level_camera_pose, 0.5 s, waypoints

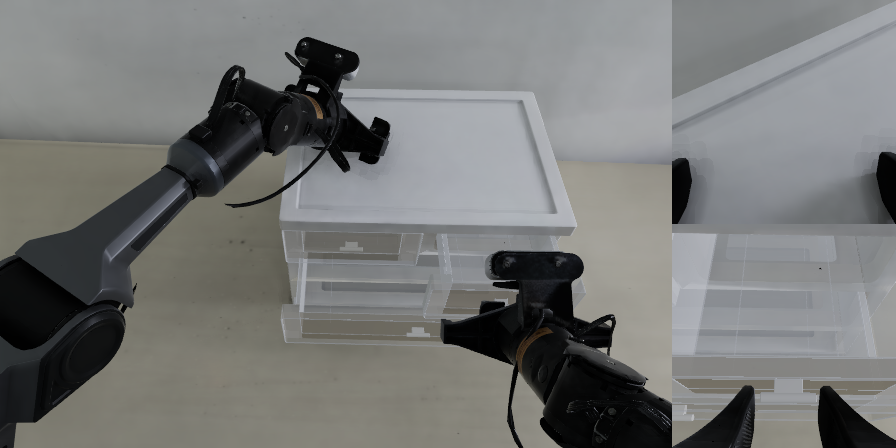R 191 530 286, 3 70 71, 100 0 -3, 32. L 16 473 539, 41 63 66, 85 0 -53, 99. Camera 716, 0 79 61, 100 0 0
R548633322503570571600500497032 L504618385541563566585500447099

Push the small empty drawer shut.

R548633321503570571600499497046 L503626384538568562585500447099
